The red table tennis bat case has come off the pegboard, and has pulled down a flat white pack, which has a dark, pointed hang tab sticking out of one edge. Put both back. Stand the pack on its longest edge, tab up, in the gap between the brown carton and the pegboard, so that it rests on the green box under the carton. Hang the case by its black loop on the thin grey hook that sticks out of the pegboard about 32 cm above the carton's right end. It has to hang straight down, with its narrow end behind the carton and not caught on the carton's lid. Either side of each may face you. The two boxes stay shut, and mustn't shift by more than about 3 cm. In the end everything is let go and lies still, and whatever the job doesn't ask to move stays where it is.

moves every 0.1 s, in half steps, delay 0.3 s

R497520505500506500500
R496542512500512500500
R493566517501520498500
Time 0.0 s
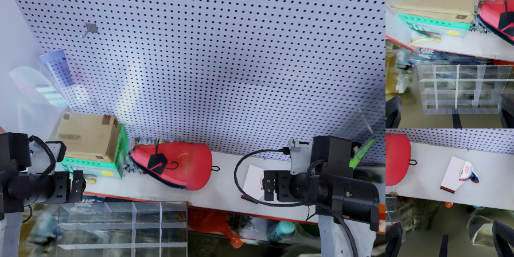C553 R561643315497587548600502503098 L424644312500589546600498506098

R492572523505526498500
R497560528508528497500
R501558532513532498500
R503560538514534496500
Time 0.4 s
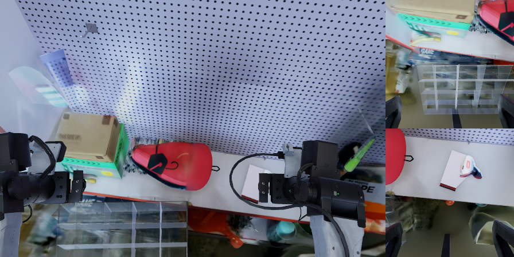C553 R559654316499590545600502497098 L424644312500589546600498506098

R500564534514532496500
R501562537514534496500
R503562538514536496500
R503560538514534496500
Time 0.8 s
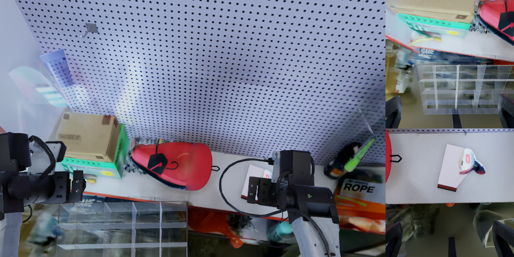C553 R558668319506590544599500485098 L424644312500589546600498506098

R503568538511536497500
R501574537511536497500
R499572536511534497500
R501564532511532497500
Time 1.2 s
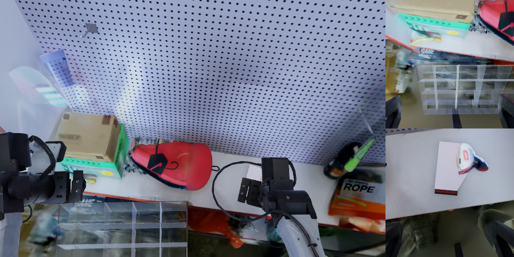C553 R556679322514589545596499472098 L424644312500589546600498506098

R504552531511530497500
R505544530511526497500
R504536522509522496500
R504530518509520496500
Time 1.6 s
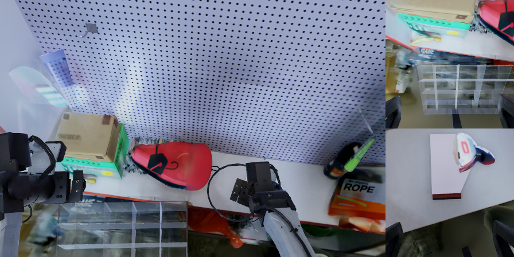C553 R555692326520588543591499459098 L424644312500589546600498506098

R503518511506514497500
R504516509505512496495
R505516507505510496495
R504522505502510496500
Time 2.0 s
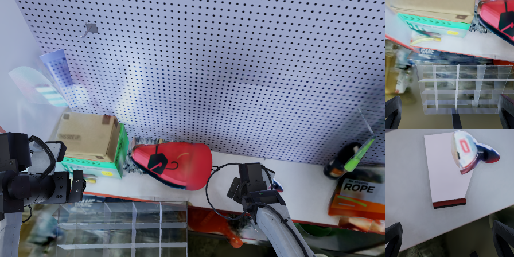C553 R555697329524587544588500452098 L424644312500589546600498506098

R504524500500510496500
R504524502500510496500
R502522501500510496500
R504516500500508496500
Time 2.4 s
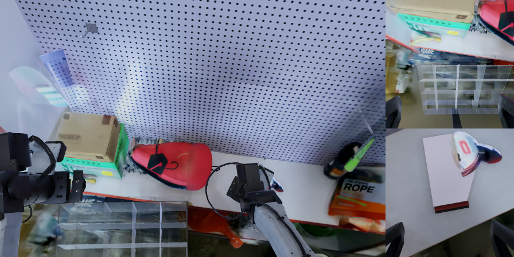C553 R555699330525586544586501449094 L424644312500589546600498506098

R505510498500506496500
R506506497500506496500
R505506494498504495500
R505508494498504495500
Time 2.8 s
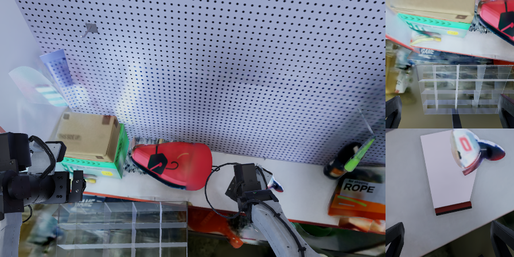C553 R554701331526586544585501447094 L424644312500589546600498506098

R505508496
R505506496
hold
hold
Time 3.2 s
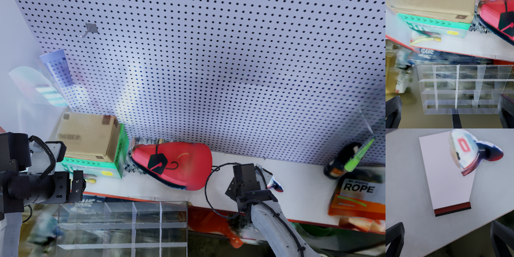C553 R555702330528586543584500446094 L424644312500589546600498506098

hold
hold
R504518509
R511536517
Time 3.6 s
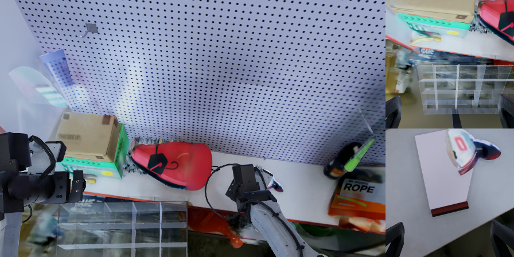C553 R555702330529586543584499446094 L424644312500589546600498506098

R517552524503500499500
R517550527
R516538529507496499500
R510516528507496499500
R507512526506494501493
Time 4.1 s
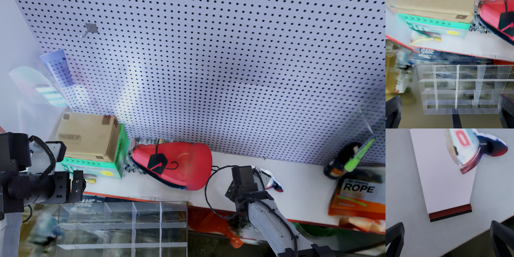C553 R557710331530586541583497445094 L424644312500589546600498506098

R506512523504494500493
R508518520
R506518514
R506516514
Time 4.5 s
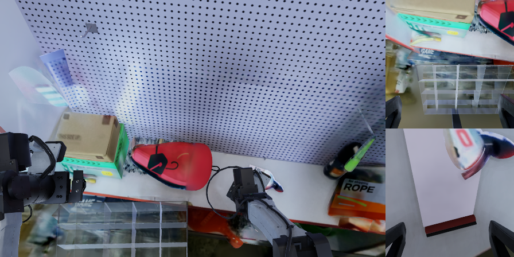C553 R558713335531585544583498445087 L424644312500589546600498506098

R506516514
R506516514
R505514512
R502508510500496504490
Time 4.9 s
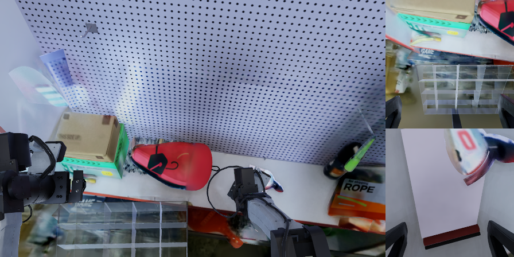C553 R559716336531584544583498445087 L424644312500589546600498506098

R498504508500496504490
R497504505500496504495
R497504505
R497504505
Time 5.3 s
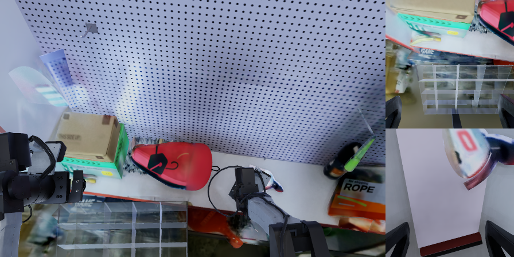C553 R560717337531584544583498445078 L424644312500589546600498506098

R497502505
R496500503499496502492
R498500504500498500492
R498498504500498500495
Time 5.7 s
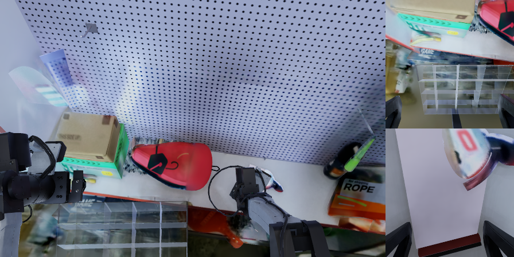C553 R560718337530584544584499445078 L424644312500589546600498506098

hold
hold
hold
R499498502500500500460
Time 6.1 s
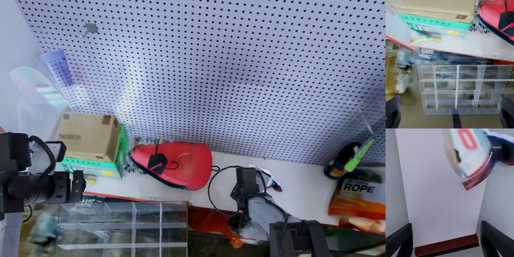C553 R560718338529585544584499446072 L424644312500589546600498506098

R499498502500500500460
R499498502500500500460
R500498500500500500460
R500498500500500500460
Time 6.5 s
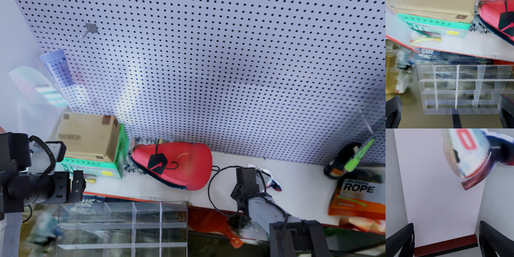C553 R560718338529585544584499447068 L424644312500589546600498506098

hold
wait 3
R500476500502498496505
R501456498504496493500
R504438497506494489500
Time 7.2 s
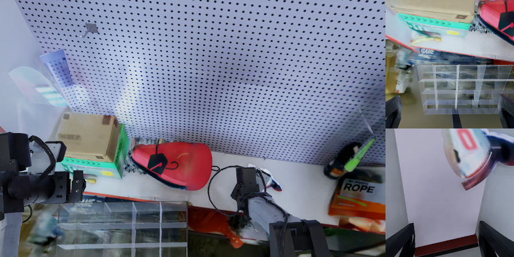C553 R560718338529585544585499447068 L424644312500589546600498506098

R506424501509494487500
R505434507511496488500
R506452510508498489500
R506472505505500491500
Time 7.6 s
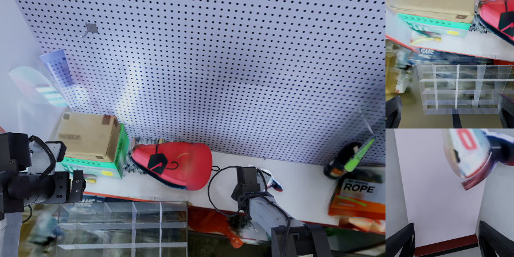C553 R560713336529585544586497449068 L424644312500589546600498506098

R509478505506502492500
R508478506508502493500
R509476509508502493500
R507476508510502494500
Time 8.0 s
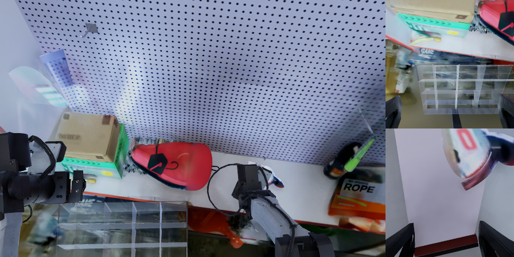C553 R559710336529585544587496450068 L424644312500589546600498506098

R504480509509502496500
R503486508505500498500
R502496505
hold
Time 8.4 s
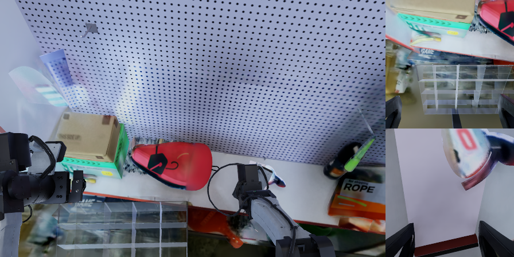C553 R560708337532583546586495450068 L424644312500589546600498506098

hold
hold
hold
hold
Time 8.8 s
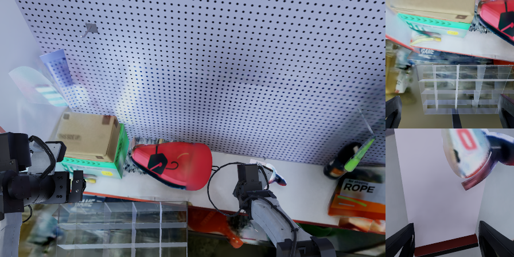C553 R560707337532582547586494450068 L424644312500589546600498506098

hold
R492490503503496495500 L515496510505506503500
R484482505504490488500 L530490520511512506500
R476462508508484477500 L545484530518516509492
R469446511512478468500 L550478538524518510492
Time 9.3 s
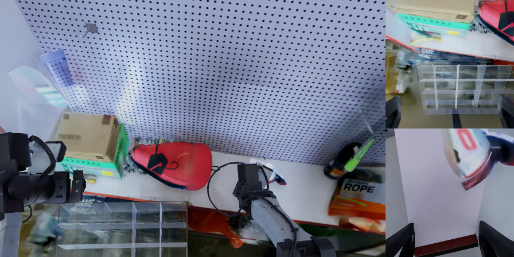C553 R560707337532582547587495450068 L424644312499589546600498505098

R468436513516474461500 L551472540527518512491
R473432513518474457500 L551470545530516511495
R475436509515476454500 L549468548532516512493
R477440506513476453500 L548468550532516512495
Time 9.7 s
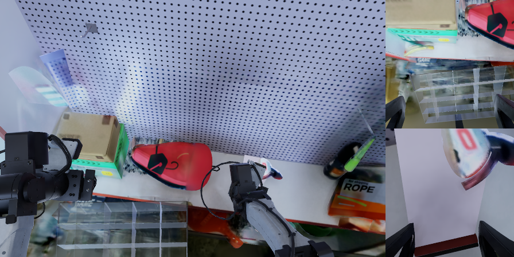C553 R554701339535575555591486460068 L433643316502585552600503492089

R476446503513476453500 L547466552533516510493
R476446503513476453500 L550464551533518510495
R473450504513476453500 L550464551535518511492
R469450507513474453500 L553462550534520513494
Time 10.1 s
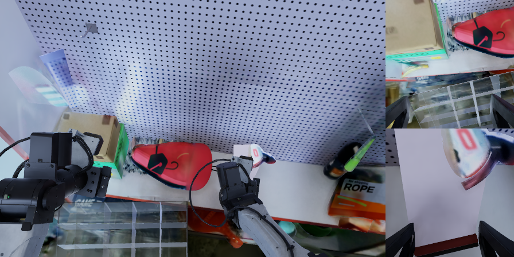C553 R548691342540562568592471473068 L443641323504578562598510481080

R466452509515474454500 L553460550534520513493
R463454510515474454500 L554458553536520514495
R458454512517474455500 L553466555534520513493
R455456513519474456500 L554472556532520512495
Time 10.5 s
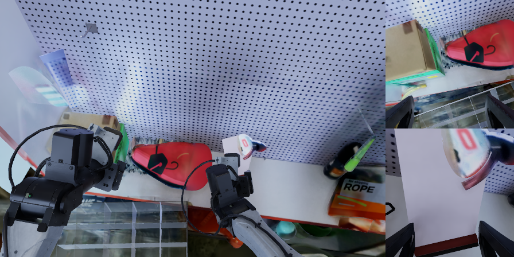C553 R542683343541548578587452484068 L452638328509570571594518471071

R451460512519474456500 L554478556530518511495
R450464514519474456500 L556482557528518510500
R444470516519472456500 L555486554528516510495
R442478517517472455500 L553490555527516509500
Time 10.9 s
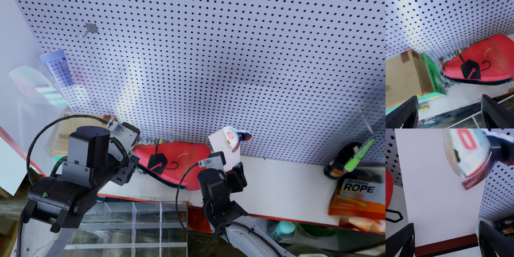C553 R534676345537533587576435493068 L461635334514561578589527463063

R436482518516472456500 L550492551525514509500
R432480518518470457500 L547494547523512508500
R430480517518468457500 L547496545521510507500
R426480516519466460500 L545500544520510506500
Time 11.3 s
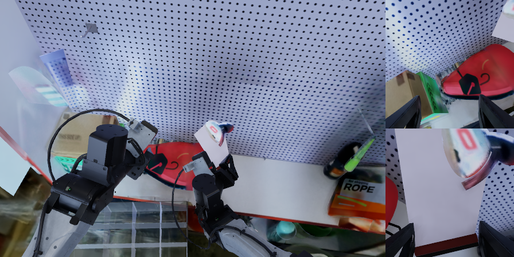C553 R526672348529519594560420497068 L470636340518555582584535458059

R425482515519464460500 L543502543519508503500
R426484513517466464500 L539502538519508503500
R438486510513470471500 L531498532515506501500
R443484509512472477500 L526494527515506501495
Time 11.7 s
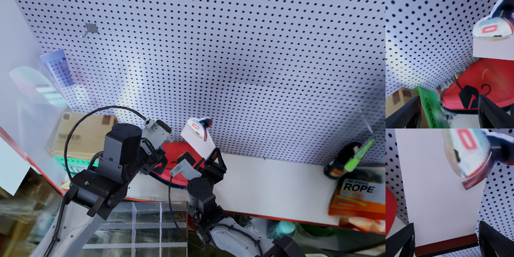C553 R517669351520507598542409498068 L476638345521550584580540455059

R448482509512474481500 L525492526513504500495
R448484509513476484500 L524496524512504502500
R451486508511478488500 L521498520511504501500
R454488505510480489500 L518500518508502502500
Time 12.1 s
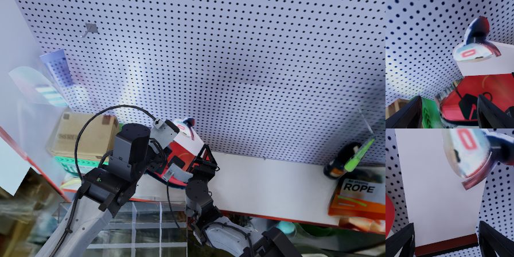C553 R511668352510501599527404498068 L480639348524547585578543455054

R459488505509482491500 L512498515508502502500
R459488505508482493500 L509496514506502501500
R459492505508482493500 L508494511507500499500
R462494503507482495500 L506496510
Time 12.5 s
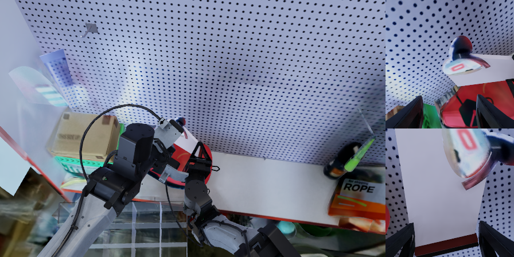C553 R507666354505498600520402497068 L482640350524545586577545454054

R470496502505486498500 L506496510
R473498499506488501500 L504498509
R478496500504488505500 L505496507
R478498500504490505500 L504500505
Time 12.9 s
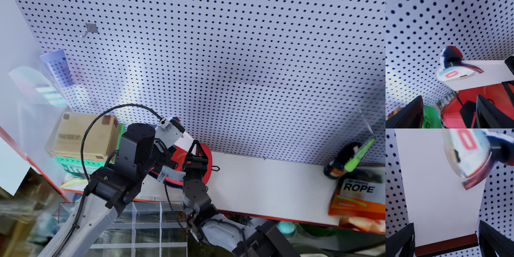C553 R505666354501496600515401496068 L483640350524544586577546455054

R478498500504490505500
R482500500503492504500
R488500501503494504500
R496496500
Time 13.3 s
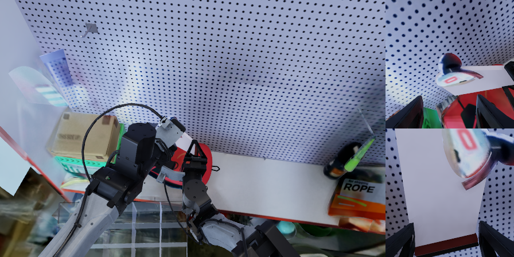C553 R504666354499495600515401495068 L483639351525542587577546456054

hold
hold
hold
hold
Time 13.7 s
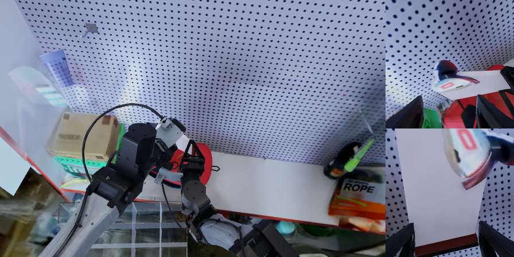C553 R502665354496494600516401495068 L483639351525542587577546456054

hold
L504500518
L511500535
L516498547
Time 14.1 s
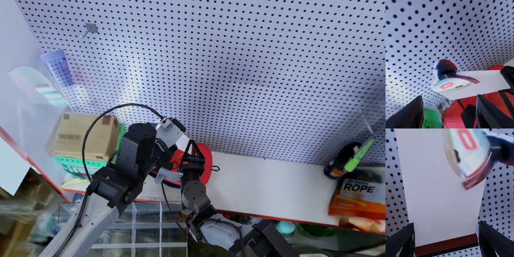C553 R502665354496494600517402495068 L483639351525542587577546456054

L514486546
L509474534506502497500
L506468528507502495500
L502470526507500495500
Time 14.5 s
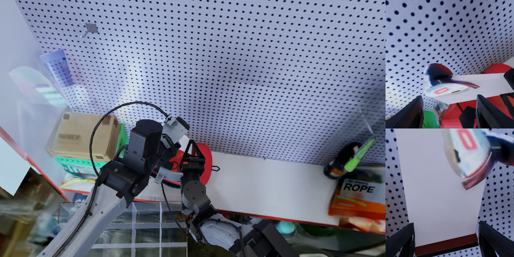C553 R502665354496494600517402495068 L486644357524546585576546454054

L503474524507500495500
L502478517506500497500
L501478519506500497495
L501476519506500497495
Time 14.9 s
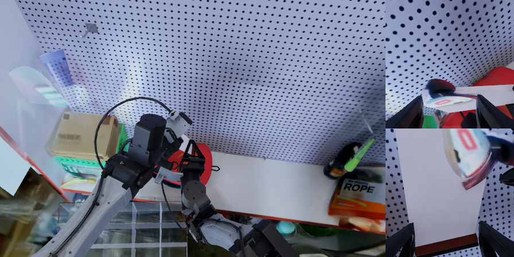C553 R502665354496494600517402495068 L487644360524546586576547454054

L501474523507500495500
L500476521507500495500
R496500500 L500474518507500495495
R494500499 L499472515507502495495
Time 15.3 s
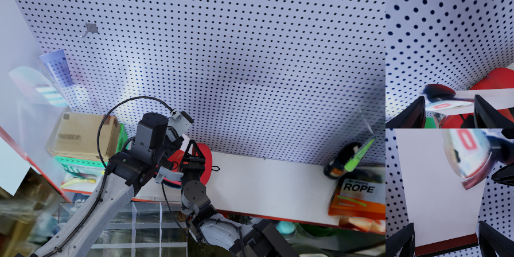C553 R503665354497494600517402495068 L488645362524546586576547454050

R494498499 L500470513507502495495
R494498499 L501472512507502495500
R494498499 L503472511507502495500
R494498499 L503474508506502497500
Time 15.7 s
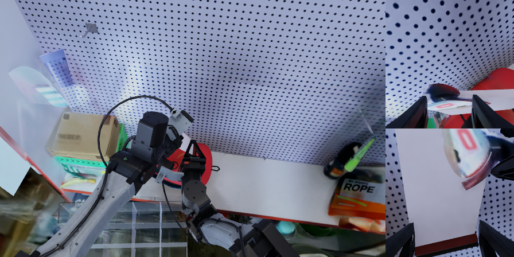C553 R503666355498495600517402495068 L487646362523546586576547454045

R493500496 L501478507506502497500
R493504496 L502482505506500497500
R493506496 L500484504505500498495
R497506496 L499490502503500499495
